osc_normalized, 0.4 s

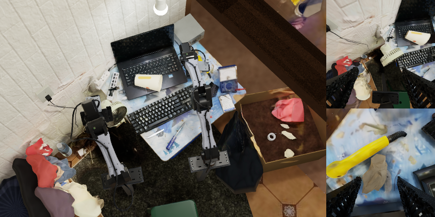R 521 -265 405, 9 -30 -95, -98 17 -15, 77. L 269 275 710, 53 2 -85, 1 -100 -2, 93. Camera -355 84 2518, 31 -6 -95, -19 -98 0

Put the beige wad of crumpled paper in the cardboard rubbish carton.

[0.011, 0.004, -0.034, 0.050, 0.023, 0.029, -0.53, 0.000, 0.000, 0.000, 0.000, 0.000, 0.000, -1.00]
